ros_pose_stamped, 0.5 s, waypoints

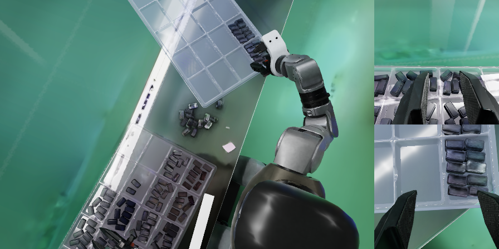R 99 -427 71, 46 -35 -81, -62 -78 -2, 60. L 331 188 120, 94 -17 -30, -16 -99 4, 29. Camera 169 2 881, 8 -20 -98, -93 -36 0
right_pose: {position: {x: 0.0990, y: -0.4274, z: 0.0711}, orientation: {x: 0.898, y: -0.318, z: 0.291, w: 0.091}}
right_gripper: {position: 0.0595}
left_pose: {position: {x: 0.3312, y: 0.1884, z: 0.1204}, orientation: {x: 0.806, y: -0.052, z: 0.587, w: 0.065}}
left_gripper: {position: 0.0292}

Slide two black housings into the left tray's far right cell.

right_pose: {position: {x: 0.0817, y: -0.4543, z: 0.0503}, orientation: {x: 0.888, y: -0.346, z: 0.293, w: 0.073}}
right_gripper: {position: 0.0597}
left_pose: {position: {x: 0.3314, y: 0.1885, z: 0.1204}, orientation: {x: 0.805, y: -0.052, z: 0.587, w: 0.065}}
left_gripper: {position: 0.0283}
